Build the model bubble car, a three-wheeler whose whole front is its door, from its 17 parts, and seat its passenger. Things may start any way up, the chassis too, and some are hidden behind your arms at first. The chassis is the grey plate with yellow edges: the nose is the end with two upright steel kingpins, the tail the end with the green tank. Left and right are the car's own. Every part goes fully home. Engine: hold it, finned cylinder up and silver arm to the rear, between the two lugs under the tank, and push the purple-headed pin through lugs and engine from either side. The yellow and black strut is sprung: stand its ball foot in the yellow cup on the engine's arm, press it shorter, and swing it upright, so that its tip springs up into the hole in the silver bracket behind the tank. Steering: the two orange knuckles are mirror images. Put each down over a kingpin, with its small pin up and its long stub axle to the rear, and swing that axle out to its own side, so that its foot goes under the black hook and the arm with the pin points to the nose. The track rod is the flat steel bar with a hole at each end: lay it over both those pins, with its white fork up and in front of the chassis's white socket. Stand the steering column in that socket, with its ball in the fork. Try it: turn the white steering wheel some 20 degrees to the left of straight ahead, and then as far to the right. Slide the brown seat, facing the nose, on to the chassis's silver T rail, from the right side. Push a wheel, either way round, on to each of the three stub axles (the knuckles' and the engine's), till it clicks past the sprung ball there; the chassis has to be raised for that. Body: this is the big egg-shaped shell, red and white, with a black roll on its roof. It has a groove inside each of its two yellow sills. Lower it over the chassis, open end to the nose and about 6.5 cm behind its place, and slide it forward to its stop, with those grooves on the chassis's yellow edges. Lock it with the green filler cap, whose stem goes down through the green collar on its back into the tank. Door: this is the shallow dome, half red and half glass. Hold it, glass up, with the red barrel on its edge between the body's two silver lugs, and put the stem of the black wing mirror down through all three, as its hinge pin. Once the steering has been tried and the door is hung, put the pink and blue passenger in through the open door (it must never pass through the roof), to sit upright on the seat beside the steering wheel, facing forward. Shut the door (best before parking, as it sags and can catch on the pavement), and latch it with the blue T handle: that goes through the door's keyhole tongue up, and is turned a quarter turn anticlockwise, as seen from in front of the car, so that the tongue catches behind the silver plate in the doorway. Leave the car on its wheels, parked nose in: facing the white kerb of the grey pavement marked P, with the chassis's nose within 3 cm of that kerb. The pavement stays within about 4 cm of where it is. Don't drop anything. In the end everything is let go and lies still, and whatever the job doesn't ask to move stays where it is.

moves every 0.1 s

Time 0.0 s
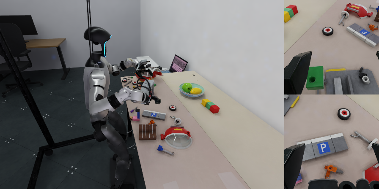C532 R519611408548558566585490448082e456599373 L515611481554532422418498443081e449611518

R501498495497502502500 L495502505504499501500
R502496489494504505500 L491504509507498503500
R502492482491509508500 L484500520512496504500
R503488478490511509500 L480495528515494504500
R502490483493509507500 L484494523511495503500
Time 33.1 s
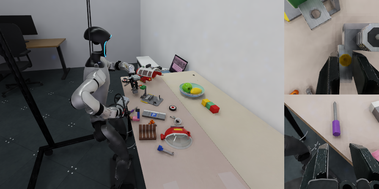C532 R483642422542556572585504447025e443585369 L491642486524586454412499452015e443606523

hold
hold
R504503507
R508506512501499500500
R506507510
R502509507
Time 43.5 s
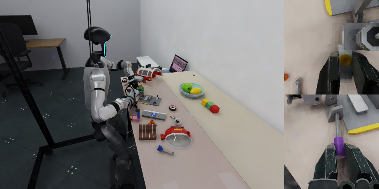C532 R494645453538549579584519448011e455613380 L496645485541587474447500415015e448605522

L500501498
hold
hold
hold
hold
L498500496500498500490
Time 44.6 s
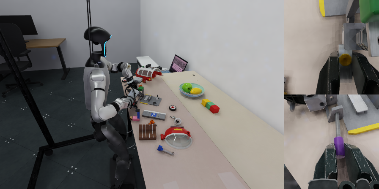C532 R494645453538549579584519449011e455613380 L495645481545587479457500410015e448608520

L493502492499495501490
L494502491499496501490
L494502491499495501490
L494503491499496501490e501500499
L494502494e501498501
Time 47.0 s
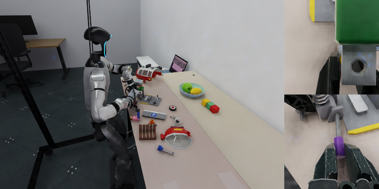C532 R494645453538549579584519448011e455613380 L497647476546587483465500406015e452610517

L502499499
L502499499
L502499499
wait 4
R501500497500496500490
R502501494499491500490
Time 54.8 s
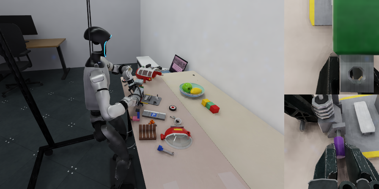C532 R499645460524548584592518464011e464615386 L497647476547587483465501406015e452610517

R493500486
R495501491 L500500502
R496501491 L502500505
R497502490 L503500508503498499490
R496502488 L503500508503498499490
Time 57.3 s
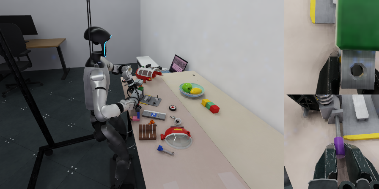C532 R496645452524547585592518465011e459610379 L497647475546587482464499407015e452610517

R499502499
R499502499
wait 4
L499500497501502501490
L498500494501503502490
L498500494500503503490
L498501494499502502490
L497501494498502502490
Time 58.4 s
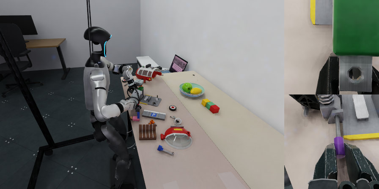C532 R496645452523547585592518465011e459611379 L497646476545588483462502407015e454609517

L497501495
L497501495
L497501495
L498501495
L498501495
L498501496
L498500496
L498500497
L498501497
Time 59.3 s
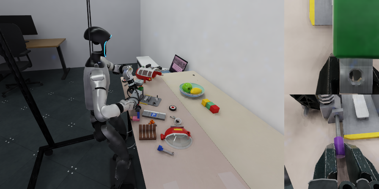C532 R496645452523547585592518465011e459610379 L497646475545588483462501408015e454609516

L498500498
L499500499
L499500499
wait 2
L498500500506500499490
L498502501510501497490
L499502501509501497490
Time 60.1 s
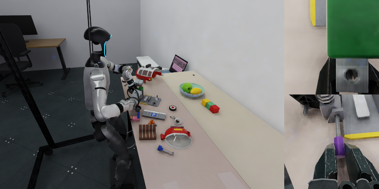C532 R496645452523548585592519464011e459610379 L497646475547588487461507408015e455609516

L498501502506500501490e504493502
L498502502504499502490e502494503
L497502500502500502490
R501499501 L498502501502499502490
L498502502502499502490
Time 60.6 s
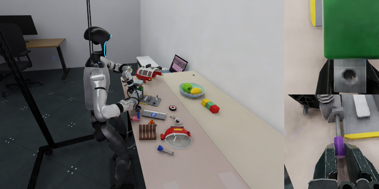C532 R496645452523548585592519465011e459610379 L497646475547587488461509408015e456607517

L499501502503499502490
L499501502503499502490
R500498501 L499501502503499502490
L499501502502499502490
L499501502502499502490
L499501502
L499501502502499502490
L499501502502499502490
L499501502502499502490
R499499498501500499490 L499502502502500500490
R498499495502501499490 L499502502
R498500495 L499502503
R498500494502501498490 L500502503
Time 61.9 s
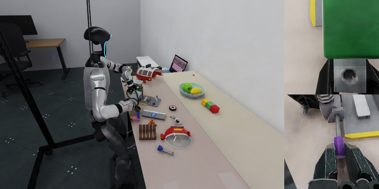C532 R495646451524547585591519463011e457610379 L496646474547587487460508409015e456607517

R498500493502501498490 L500502504
R498499493502501498490 L501501504
R500499496 L501501505
R501499498 L501501504
L500501504
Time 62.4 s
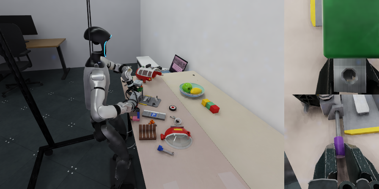C532 R494646449525546585591519463011e456610378 L496646473547587487460508409015e456607517

L500501503
L500501503
L500501503
L500501503
L500501503
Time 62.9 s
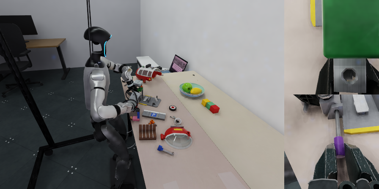C532 R494646449526546585591519463011e455609377 L496646473547587487460508409015e456607517

L500501503
L500501503
L500501503
L500501503
L500501503
R499498498 L500501503
R497497496 L500501503
R498497497 L500501503
R498495501 L500501503
R499496503 L500501503
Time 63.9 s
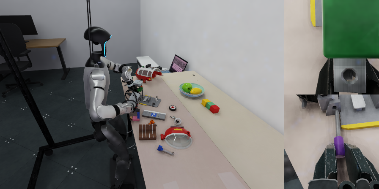C532 R494646447526547584591518462011e455608377 L496646473547587487460508409015e456607517

R499497503 L500501503
R499497503 L500501503
R499497503 L500501503
R499497502 L500501503
R499498502 L500501503
L500501503
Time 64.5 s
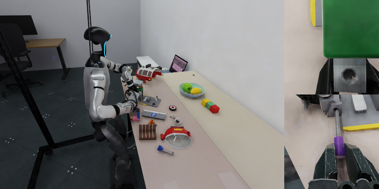C532 R494646447526546585591518462011e455608377 L496646473547587487460508409015e456607517

L500501503
L500501503
L500501503
L500501503
L500501502
L500501502
R499500501 L500501503
L500501503
L500501503
L500501502
L500501503
L500501503
L500501502
L500501503
L500501503
L500501503
L500501503
L500501503
L500501503
L500501503
R501500502 L500501502
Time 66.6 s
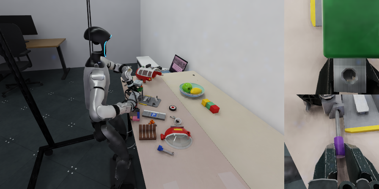C532 R493645448526545585591518463011e455608377 L496646473547587487460508409015e456607517

R502500504 L500501503
R503501505 L500501503
R503500506 L500501502
R504500508 L500501502
R505499511 L500501503
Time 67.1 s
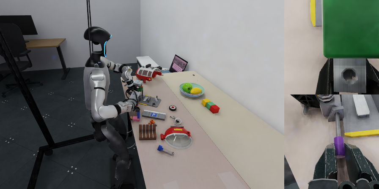C532 R495646451526546585591518462011e456610378 L496646473547587487460508409015e456607517

R506499512 L500501503
R506499512 L500501502
R506500512
R506499512
R505499512
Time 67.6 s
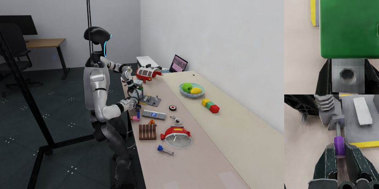C532 R497646456526546585591518463011e460613382 L497646475547588489461509408015e456607517

R505500510
R504500509 L499500498
R504500508 L499500498
R504500508 L499501497
R504500508 L499500497
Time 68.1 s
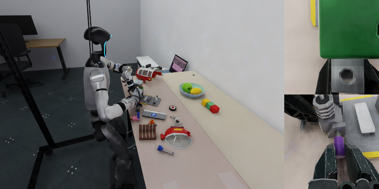C532 R498646459526546585591518463011e462615384 L497646475547588489461510408015e456607517

R503500506 L499500497
R502500504 L499500496
R501500502 L499500495
R501500502 L499500495
L499500495
L499500495
L499500495
L499500495
L499500495
L499500495
L499500495
L499500495
L499500495
L499500495
R499499497 L499500495
R497499492 L498500495
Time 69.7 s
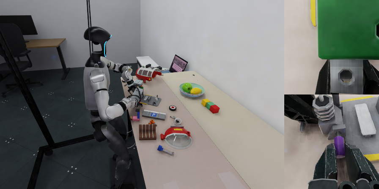C532 R498646460526546585591518463011e462616385 L497647476547588490461511408015e456606517

R495499488 L499500495
R495499486 L499500495
R495499486 L499500495
R495499487 L499500496
R498499491 L499500496
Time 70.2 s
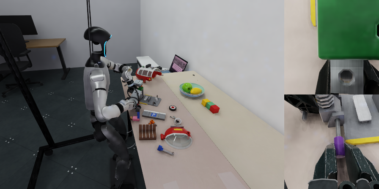C532 R496646455526546585591518463011e459613381 L497647475547588490461511408015e456606517

R498499492 L499500496
R498499492 L499500496
R497499491 L499500496
R498499491 L499500496
R498498491 L499500496
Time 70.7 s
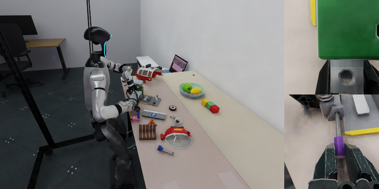C532 R495646451526546585591519463011e457611379 L497647475547588490461511408015e456606517

R498498491 L499500496
R499498493 L499500496
R500497497 L499500496
R501497499 L499500496
R501498499 L499500496
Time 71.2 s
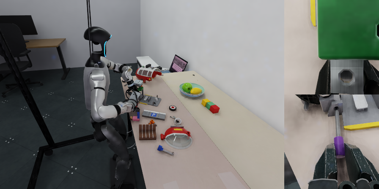C532 R494646450526546585591519462011e456610378 L497647475547588490461511408015e456606517

R501498499 L499500496
R501498499 L499500496
R500498499 L499500496
L499500496
L499500496
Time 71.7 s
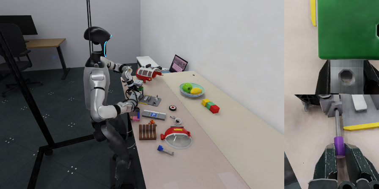C532 R494646449526545585591519462011e456610378 L497647475547588490461511408015e456606517

L499500496
L499500496
L499500496
L499500496
L499500496
L498500497496501501490
L497500498494501502490
L498500498495501501490
L499499498
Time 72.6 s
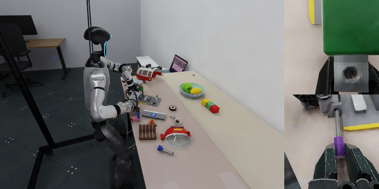C532 R494645449526545585591518463011e456609378 L496647475546588487461507408015e455606518

L500499498
L500499498
L500499498
L500499498
L500499498
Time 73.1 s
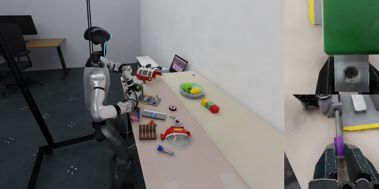C532 R494645449526545585591518463011e456609378 L496647475546588486460506408015e455606518

L500499498
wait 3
L500499498499500499490
L500499498
hold
hold
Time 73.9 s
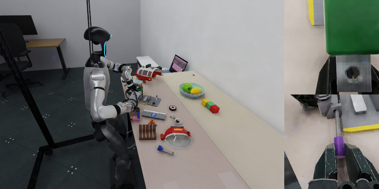C532 R494646449526545585591518463011e456609378 L496647475546588485460506409015e455607518

hold
R500500499498498501490
R499500498496497501490
R499500499497497502490
hold
hold
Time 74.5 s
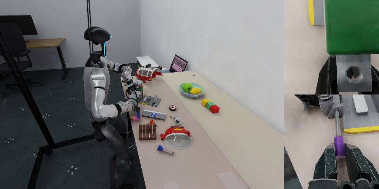C532 R494645449523548585592517465011e457608377 L496647475546587485459506409015e455607518

hold
hold
hold
hold
hold
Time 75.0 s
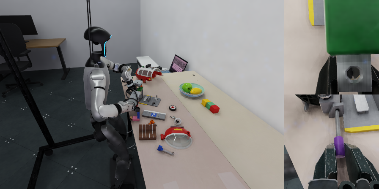C532 R494645449523548585592518465011e457608377 L496647475546587485459506409015e455607518

R500501499
R500501498
hold
hold
hold
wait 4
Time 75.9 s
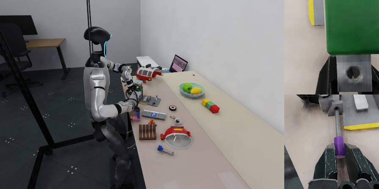C532 R494646448522549584592519465011e457608377 L496647475546587485459506409015e455607518

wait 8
R501500502
R502500505
R503500507
R501502507
R502501509
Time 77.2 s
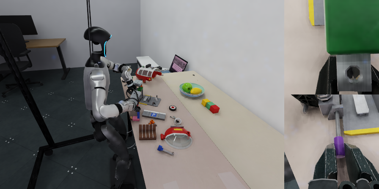C532 R495645450523548585592518465011e458610378 L496647475546587485460506409015e455607518

R503501511
R504501513
R504501513
R505501512
R504501512
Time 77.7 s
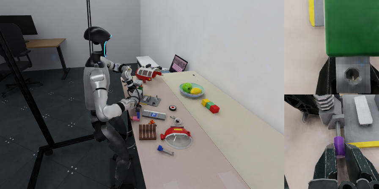C532 R496645456522548585592519466011e461613382 L496647475547587486460506408015e455607518

R504501512
R504501511
R503501510 L498500496
R503501510 L497500495498502501490
R503501510 L497500495
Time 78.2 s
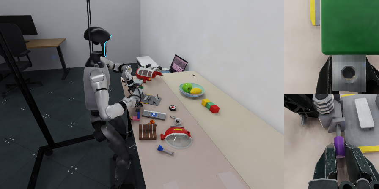C532 R498646459522548585592519466011e463615384 L497647477548587488462508408015e454606518

R503500510 L498500495
R502501507 L498500496
R501501504 L498500496
hold
hold
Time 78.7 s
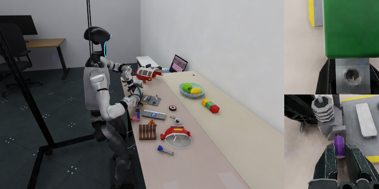C532 R498646461522548585592519466011e464615386 L496647476547587486461507408015e454606518

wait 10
R499500497
R497500492
R495500488
R495500487
R496500486 L502500505
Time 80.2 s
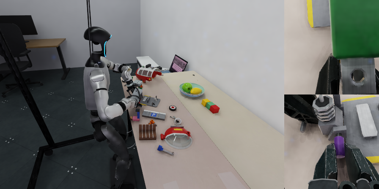C532 R497645458522547585592519466011e462614383 L495647472545587480457501410015e455607518

R496500485 L504500508503498499490
R497501485 L505500511504497498490
R498502486 L506500514505496498490
R499503487 L508501517507495497490
R500504489 L508501519507494497490
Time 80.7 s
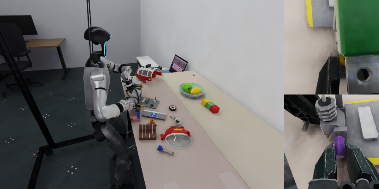C532 R494644454521545587592520467012e459611380 L493646469542587475454496411015e455607517

R500504489497501500490 L509501521508494497490
R500505488497501501490 L509501522509494497490
R499505486496501501490 L509502523509494497490
R500506486496501501490 L510502525510493497490
R501506489496501500490 L511502527510493496490
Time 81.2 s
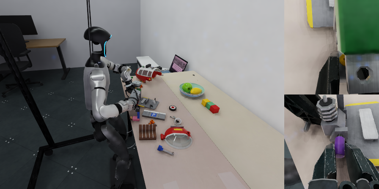C532 R493643452521544587592520468012e457610378 L492646467541587471453493412015e455608517

R502507491496501500490 L512503528511492496490
R502507491495501500490 L512503529511492496490
R502507491495501500490 L512503529511492496490
R502508491495501500490 L512503529511492496490
R502508492495501500490 L512503530512492496490
R502508492495501500490 L512503530512492496490
R502508492495501500490 L512503529511492496490
R502508492495501500490 L512503529511492496490
R502508492495501500490 L512503529511492496490
R502508492495501500490 L512503530512492496490
R502508492495501500490 L512503530512492496490
R502508492495501500490 L512503530511492496490
R502508492495501501490 L512505527513494500490
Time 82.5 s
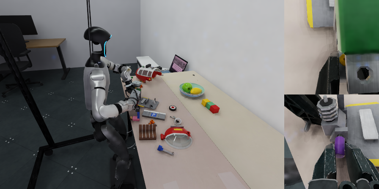C532 R493643452521544587592520468012e457609378 L493646466541587471453493412015e456608517

R502508492495502501490 L512505527513494500490
R502508492495501500490 L512505528512494499490
R501507492496501501490 L509505528511493498490
R501507493496501501490 L509505529511493498490
R501507493496501501490 L509504529511493498490
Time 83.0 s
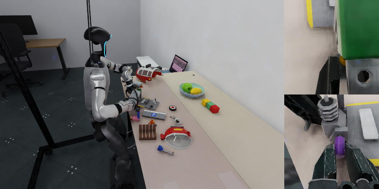C532 R494644451522544587592520467012e457609378 L493646466539588471452493413015e457607516

R501507493496501501490 L509504529512493498490
R501507493496501501490 L509504529512493497490
R501507493496501500490 L509504529512493497490
R501507493496501500490 L510504529511493497490
R502507493496501500490 L510504529511493498490
R502507493496500500490 L510504529511492497490
R502507493496501501490 L510504529511492497490
R502507493495501500490 L510504529512492497490
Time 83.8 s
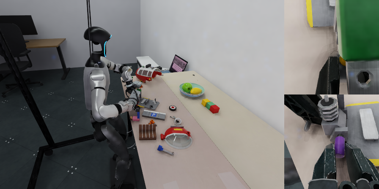C532 R494644451522544587592520467012e457609378 L493646466539588471452493413015e457607516

R502506493495501500490 L510504529512493497490
R501506493496500500490 L510504529512493497490
R501506494496500501490 L510503529511493497490
R502506493496501500490 L510504529511493497490
R502507493496501500490 L500500500500500500490
R502506493496501500490
R502506494496501500490 L501500504
